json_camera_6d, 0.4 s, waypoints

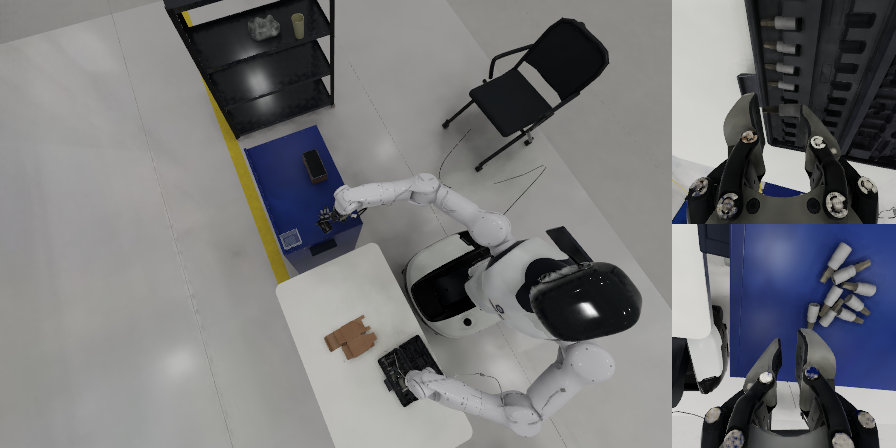R 7 -32 1402, -15 28 95, -60 -79 14, 14. L 282 692 1308, -21 37 90, 85 -39 36, 32. Camera 1531, 0 -30 -95
{"right": {"position": [0.007, -0.032, 1.402], "rotation": [-0.788, 0.542, -0.291, -0.596, -0.791, 0.140], "gripper": 0.014}, "left": {"position": [0.282, 0.692, 1.308], "rotation": [-0.483, -0.843, 0.237, 0.850, -0.385, 0.360], "gripper": 0.032}}

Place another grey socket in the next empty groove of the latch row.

{"right": {"position": [-0.002, -0.039, 1.407], "rotation": [-0.792, 0.539, -0.288, -0.591, -0.795, 0.138], "gripper": 0.013}, "left": {"position": [0.283, 0.710, 1.309], "rotation": [-0.487, -0.839, 0.244, 0.848, -0.386, 0.363], "gripper": 0.022}}
